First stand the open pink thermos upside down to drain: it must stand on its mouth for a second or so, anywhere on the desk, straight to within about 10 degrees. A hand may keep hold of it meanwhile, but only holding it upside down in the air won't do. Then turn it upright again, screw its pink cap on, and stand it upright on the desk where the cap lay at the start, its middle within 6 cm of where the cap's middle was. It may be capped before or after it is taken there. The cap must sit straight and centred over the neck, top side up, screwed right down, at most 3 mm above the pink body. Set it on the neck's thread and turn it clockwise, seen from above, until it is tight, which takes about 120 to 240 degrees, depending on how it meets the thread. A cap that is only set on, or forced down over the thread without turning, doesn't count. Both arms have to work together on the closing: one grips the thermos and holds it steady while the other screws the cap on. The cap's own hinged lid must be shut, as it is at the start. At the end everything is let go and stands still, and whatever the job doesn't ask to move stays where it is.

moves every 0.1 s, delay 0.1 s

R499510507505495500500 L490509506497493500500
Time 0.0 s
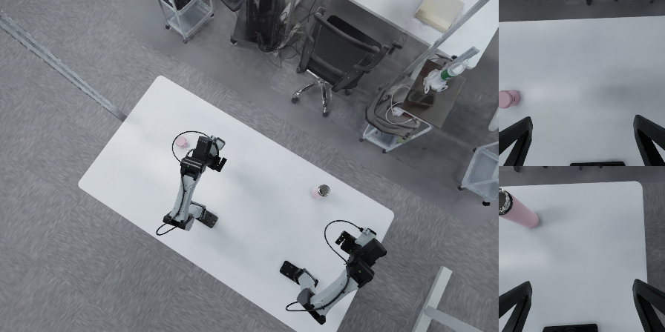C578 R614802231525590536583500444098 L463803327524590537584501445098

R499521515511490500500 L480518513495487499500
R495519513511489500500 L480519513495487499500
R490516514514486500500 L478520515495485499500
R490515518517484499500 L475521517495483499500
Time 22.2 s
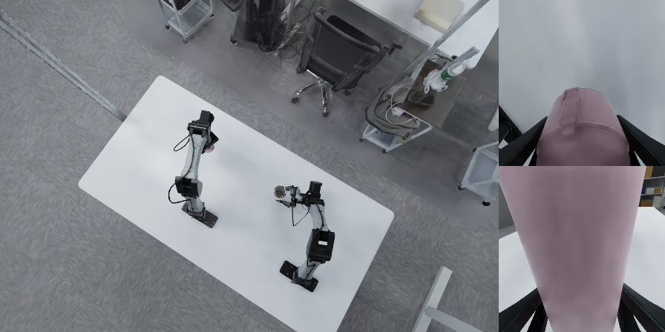C578 R537849284402510518519510598062 L452829343500600497573502569062

R459494503505487504490 L535485482504498500490
R467493502505489505490 L526490485502498500490
R467493502506490505490 L524494482500497500490
R466494503506489505490 L526497480499496500490
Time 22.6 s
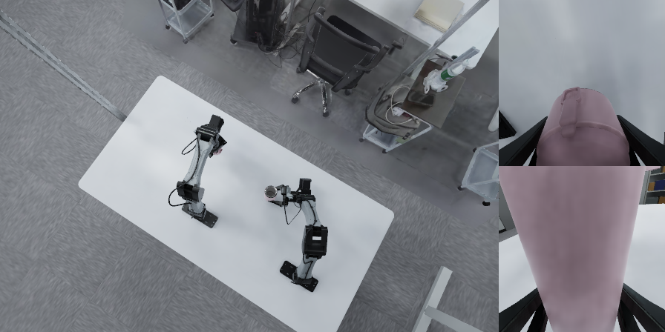C578 R526852284401510508509509599062 L462824338502600502573497569062

R459496502503487505490 L533496475
R467494501502489505490 L525496481
R470496501503491505490 L523497480500497500490
R472498503505491505490 L525498477501496500490
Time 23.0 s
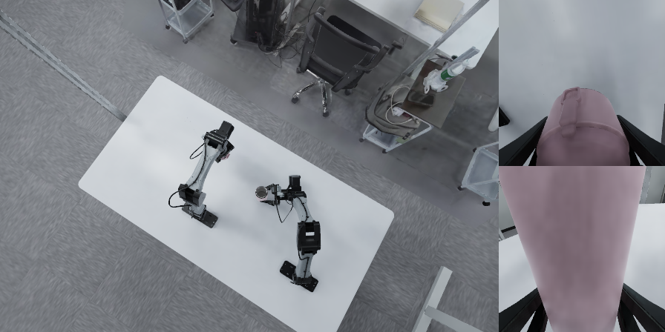C578 R515855284400510498499510599062 L471822331503600502572496569062

R467501503504490505490 L531496472501497499490
R472498501503491505490 L523497480501497499490
R479498500502493505490 L521499480500496500490
R485497502503495506490 L523501476500496500490
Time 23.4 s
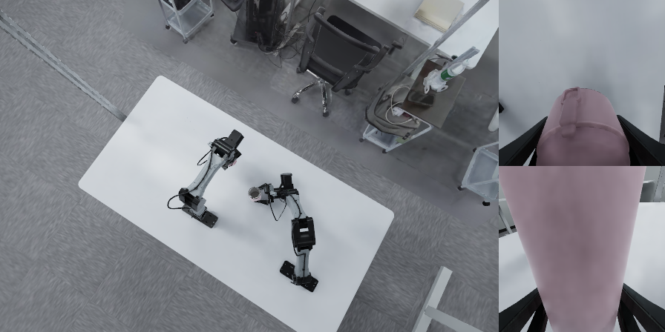C578 R507859283401510490491510599062 L479820322504600504572494569062

R485500503504495506490 L529500471500497500490
R487497502503495506490 L521500479500497500490
R489495501502496505490 L519500479500496500490
R492497501502497505490 L521502475499496501490
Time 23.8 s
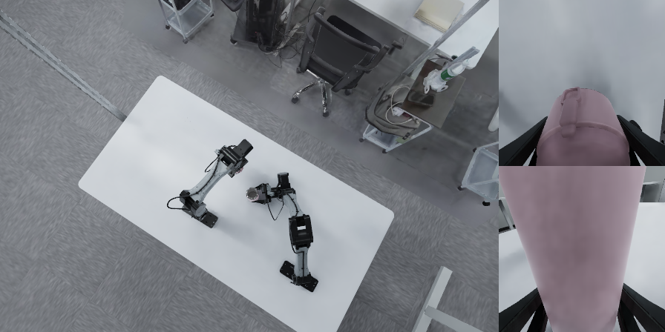C578 R505862284401509488489508599062 L487819314505600503572494570062

R492500501501497505490 L525502468499497501490
R493500500499497504490 L518503477499496501490
R494500498498497503490 L516504476499495501490
R494500498498497503490 L517505472499496502490
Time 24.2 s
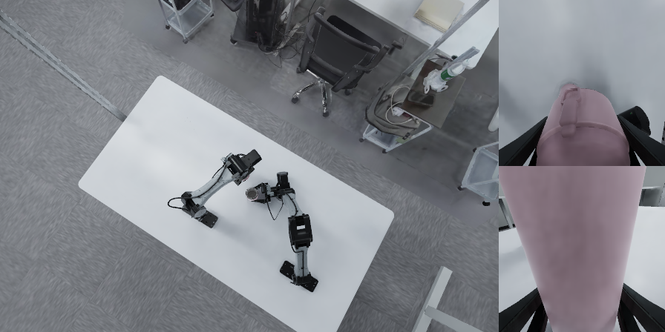C578 R504862284401507488488505599062 L494819304506600503571494570062

R494500499499497503490 L520505466498497502490
R494500499500497502490 L515505475499496502490
R494500499501498502490 L512507479499496503490
R494500499502498502490 L510509481499496503490
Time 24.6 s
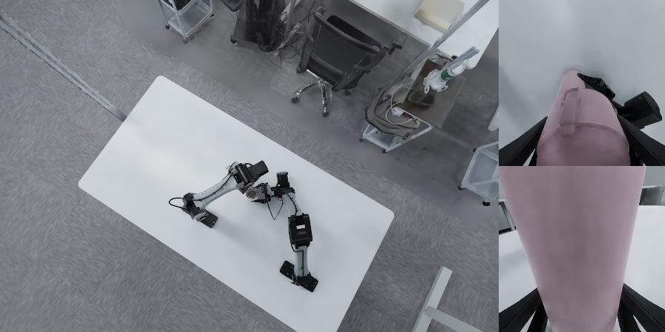C578 R504862284401507487488507599062 L500820294506600501571495571062

R494500499501498502490 L510509481499497504490
R495500499500498502490 L508509484499497504490
R495500498499498502490 L508509488499498504490
R495500498499498502490 L506508493499498503490
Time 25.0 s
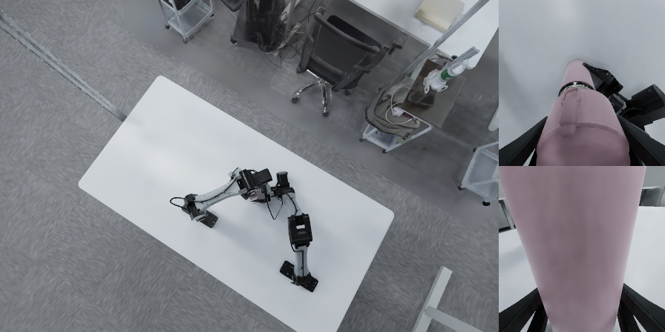C578 R504862285401507487488505599062 L502820288505600500570496572062

R495500498499498502490 L505511495499499504490
R495500498499498502490 L504513495499499504490
R495500498499498502490 L504514494499500505490
R496500499 L506514494499500505490
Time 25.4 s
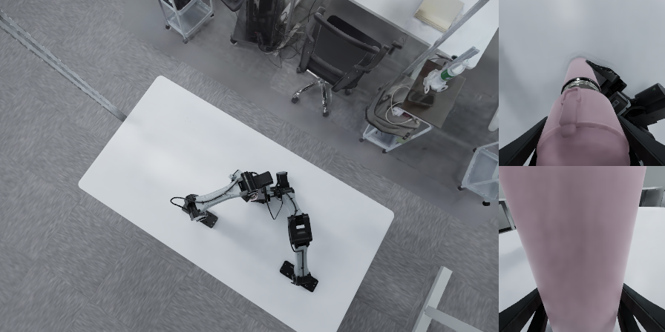C578 R503862284401506486487506599062 L502822286503600500569498573062

R498500500 L507513494499500504490
L506513496499500504490
L505513498500500504490
L505511499500500504490
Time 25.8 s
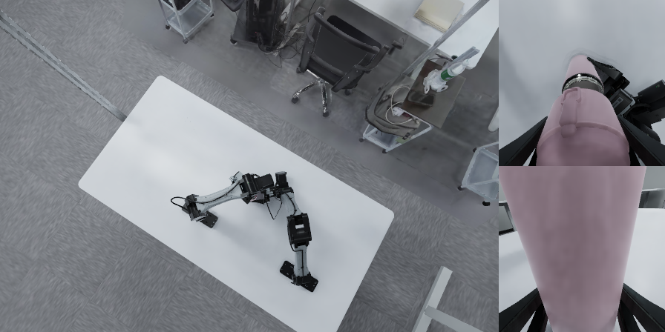C578 R503862284401505485486506599062 L503823284502600499569499573062

L505510500500500504490
L504510501500500504490
L504510501500501504490
L504510501500501504490
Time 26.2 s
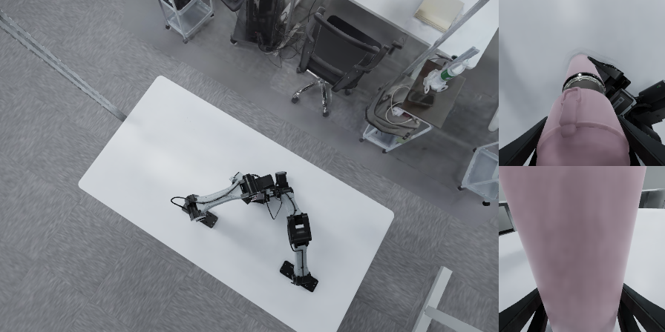C578 R503862284401505485486506599062 L503823284502600499568499573062

L504510501500501504490
L504510501500501504490
L504510501500501504490
L504510501500501504490
L504508501500501503490
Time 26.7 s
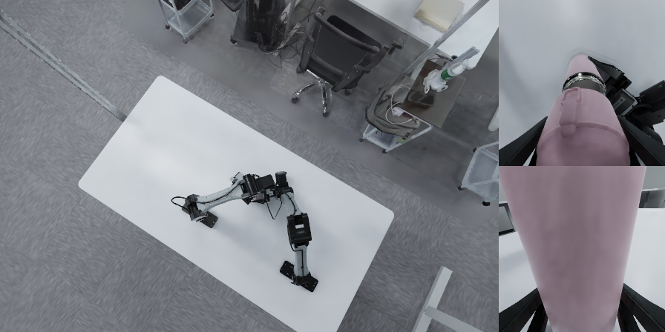C578 R503862284401505485486506599062 L503824284501600499569501573062

L502505501
L501502502
L500501502
hold
hold
L500501502
L500501502
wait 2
